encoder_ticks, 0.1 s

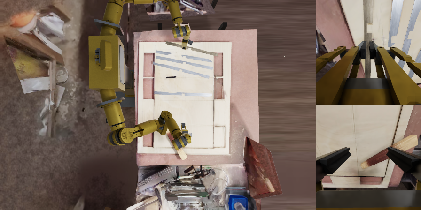R joints -45 91 137 -115 -51 136 -63, 425 -462 128, -1 0 -100, 0 -100 0, 91. L joints 8 70 0 -81 -80 85 -61, 468 219 34, 4 -2 -100, -27 -96 1, 8. Camera 278 -312 2025, -2 4 -100, 100 -2 -2
1541,3079,3605,741,1462,3595,1327,91,2142,2841,2050,1131,1136,3016,1359,8

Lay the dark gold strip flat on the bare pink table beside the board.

1541,3079,3605,741,1462,3595,1327,91,2140,2840,2050,1130,1135,3018,1360,3
